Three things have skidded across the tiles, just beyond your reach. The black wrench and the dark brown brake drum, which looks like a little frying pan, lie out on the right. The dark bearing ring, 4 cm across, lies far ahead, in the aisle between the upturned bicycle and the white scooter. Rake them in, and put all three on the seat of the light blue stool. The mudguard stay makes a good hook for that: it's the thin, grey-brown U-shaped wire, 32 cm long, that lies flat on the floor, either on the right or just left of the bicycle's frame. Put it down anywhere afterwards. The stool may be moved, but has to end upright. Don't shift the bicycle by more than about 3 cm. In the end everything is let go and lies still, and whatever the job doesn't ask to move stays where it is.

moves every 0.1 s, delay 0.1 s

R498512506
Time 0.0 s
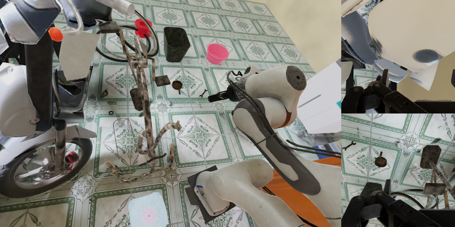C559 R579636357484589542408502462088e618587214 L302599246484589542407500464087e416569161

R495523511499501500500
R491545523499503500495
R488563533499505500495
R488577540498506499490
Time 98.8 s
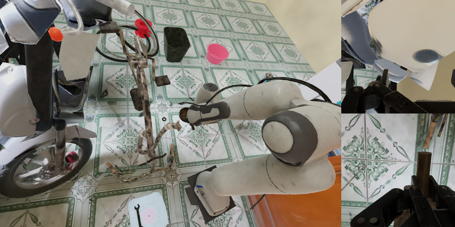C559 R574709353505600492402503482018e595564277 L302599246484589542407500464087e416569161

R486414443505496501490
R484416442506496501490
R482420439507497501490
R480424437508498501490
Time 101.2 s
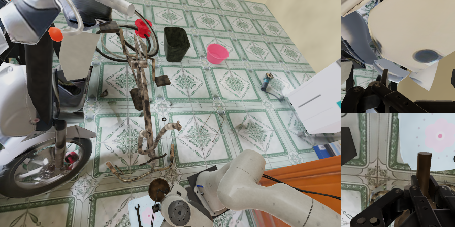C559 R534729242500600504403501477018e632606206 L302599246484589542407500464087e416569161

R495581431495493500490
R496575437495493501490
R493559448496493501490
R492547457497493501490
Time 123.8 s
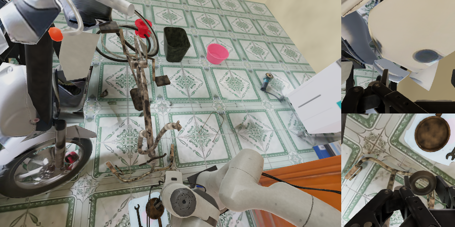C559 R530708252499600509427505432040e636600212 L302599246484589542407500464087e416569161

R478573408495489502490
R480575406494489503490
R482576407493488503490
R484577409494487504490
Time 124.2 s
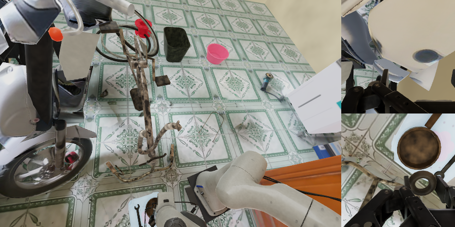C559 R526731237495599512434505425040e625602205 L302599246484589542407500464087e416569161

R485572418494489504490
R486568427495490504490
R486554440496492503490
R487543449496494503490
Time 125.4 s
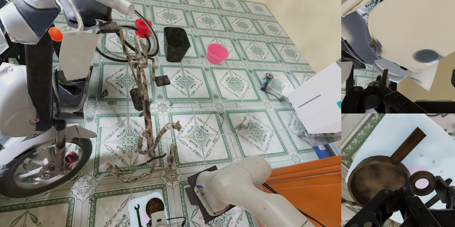C559 R523758218489599509443501418040e618621194 L302599246484589542407500464087e416569161

R500499484497500500490
R501498494
R502497499
R502497501
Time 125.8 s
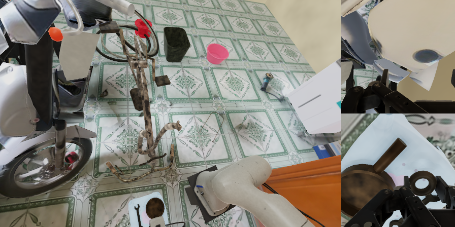C559 R522758214489599507444499417040e618621194 L302599246484589542407500464087e416569161

R502498501
R502498502
R502498502
R502499502
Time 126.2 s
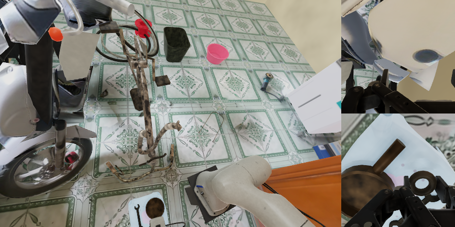C559 R522758214489599506443499418040e618620194 L302599246484589542407500464087e416569161

R501499502
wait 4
R500504499
R500509498
R500516498
R500523497
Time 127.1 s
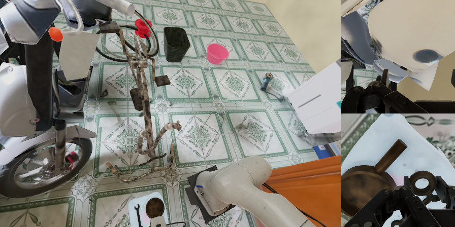C559 R523758214490599506443499418040e618620194 L302599246484589542407500464087e416569161

R498523497
R494522500
R492519501
R491516502
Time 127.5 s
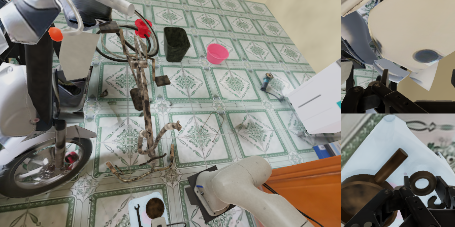C559 R525762213490599506443500418040e617622193 L302599246484589542407500464087e416569161

R492514501
R493512501
R493511501500499501514
R494510501500499501513
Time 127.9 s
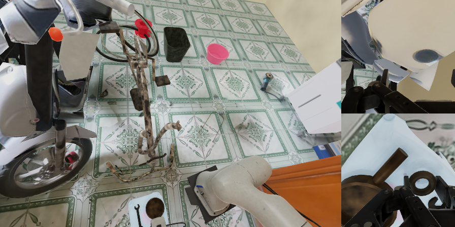C559 R524763213490599506442500418040e617623193 L302599246484589542407500464087e416569161

R494510501500499501513
R494509502501499501506
R496507502
R497504501
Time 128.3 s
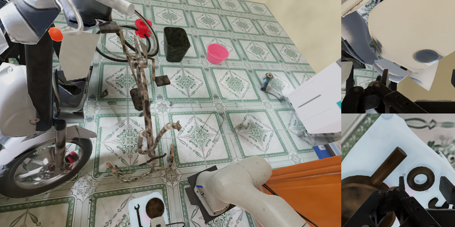C559 R523765213489599507442499418053e617625192 L302599246484589542407500464087e416569161

hold
hold
R501498498
R502498499
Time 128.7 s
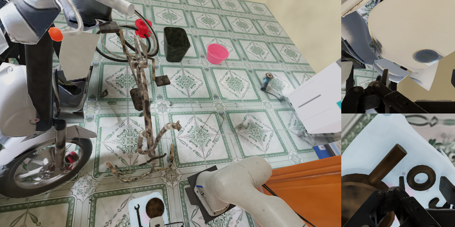C559 R522766213489599507443499418053e617627192 L302599246484589542407500464087e416569161

R502498499
R502498499
R502498499
R502498499
R502498499
R502498499
R502498499
R502498499
R502498499
R502498500
R501498501
hold
R500484501
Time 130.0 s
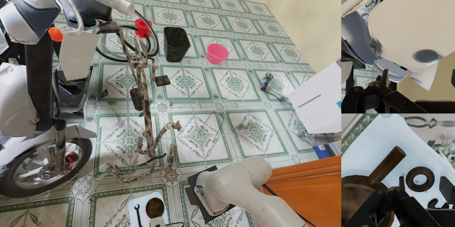C559 R523765213489599507443499418053e617626192 L302599246484589542407500464087e416569161

R500469501
R501452500
R505442499
R509446499
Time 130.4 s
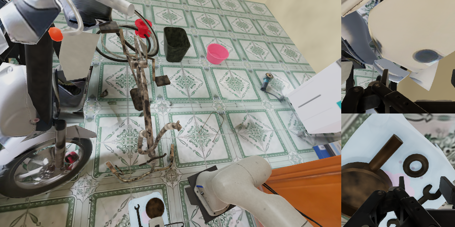C559 R520754214487599507444498417053e619619195 L302599246484589542407500464087e416569161

R513453499499501497500
R513471500500501497500
R511486501501501497500
R508496501502502497500
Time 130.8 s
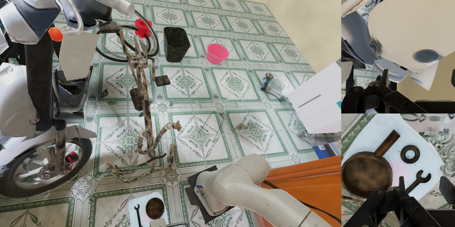C559 R522743213488599504444497417053e621609199 L302599246484589542407500464087e416569161

R505500502502502498500
R502500501
hold
hold
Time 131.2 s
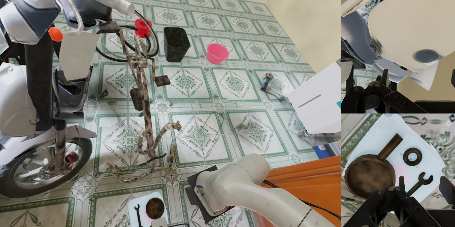C559 R523743213489599505443498418053e621607200 L302599246484589542407500464087e416569161

hold
hold
hold
hold
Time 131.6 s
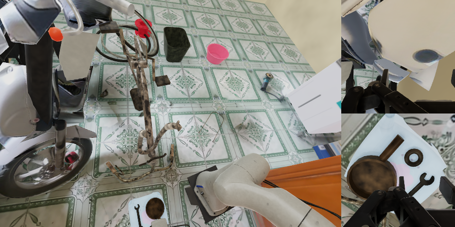C559 R523742213490599506443499418053e622607200 L302599246484589542407500464087e416569161

R498501501
R498501501
R498501501
R498501501
R498501500
hold
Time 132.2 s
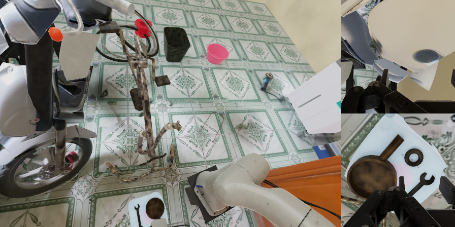C559 R523743213490599506443499418053e622607200 L302599246484589542407500464087e416569161

hold
hold
hold
hold
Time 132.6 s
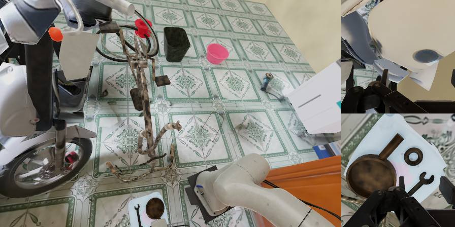C559 R523743213490599507443499418053e622608200 L302599246484589542407500464087e416569161

hold
hold
hold
hold
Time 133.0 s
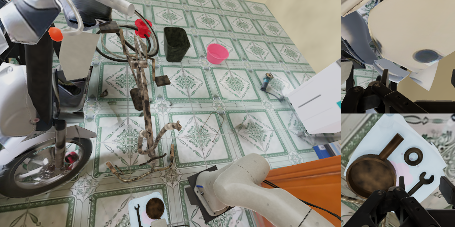C559 R523743213490599507443499418053e622608200 L302599246484589542407500464087e416569161

hold
hold
hold
hold
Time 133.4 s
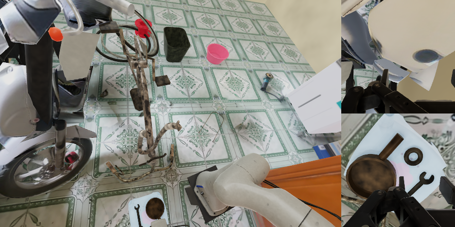C559 R523743213490599507443499418053e622608200 L302599246484589542407500464087e416569161

hold
hold
hold
hold
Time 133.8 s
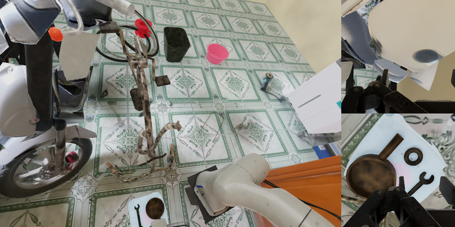C559 R523743213490599507443499418053e622608200 L302599246484589542407500464087e416569161

done
